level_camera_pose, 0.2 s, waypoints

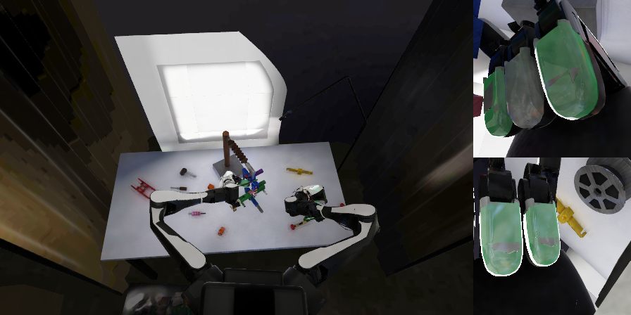R 376 1218 534, 0 100 1, -54 0 -84, 79, tips 40 129 77, 46 22 84, 24 79 11, 36 79 -5, 51 78 -21. L 46 1170 645, 78 43 45, -62 53 58, 20, tips 22 -97 66, 22 -49 70, 16 -78 7, 32 -76 -5, 50 -74 -17. Camera 1306, 0 83 56, 100 0 0
R594804384500600501446500416079t500500500i500500500m500500500r500500500l500500500 L511792411578543545438553558020t500500500i500500500m500500500r500500500l500500500

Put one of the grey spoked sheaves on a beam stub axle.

R592805390499600500445500416085t500499500i500501500 L511792411578542546437553557005
